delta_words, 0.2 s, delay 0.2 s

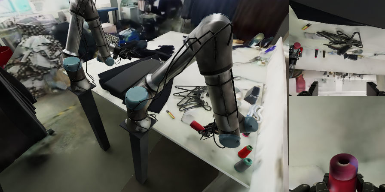R 384 764 520, -39 80 45, -75 0 -66, 47. L -102 495 1079, 90 31 -29, 29 4 96, 82. Camera 847, 0 66 75, 100 1 0

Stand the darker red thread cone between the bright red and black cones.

R right 48 up 24 near 11 tipnear 13 tipright 12 close 40 L right 0 open 1
